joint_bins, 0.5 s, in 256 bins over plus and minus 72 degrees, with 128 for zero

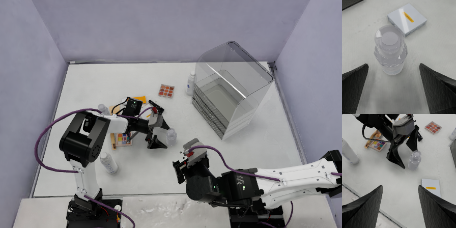R joints 95 61 50 -24 58 31, 113 -22 235, 81 49 -31, 52 -85 2, 57. L joints -23 111 52 5 70 50, 282 27 49, -17 -94 -28, -98 17 3, 86. Camera -154 24 951, 52 -2 -85, -2 -100 1

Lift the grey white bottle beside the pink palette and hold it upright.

128 128 128 128 128 128 166 125 132 126 141 126 120 255
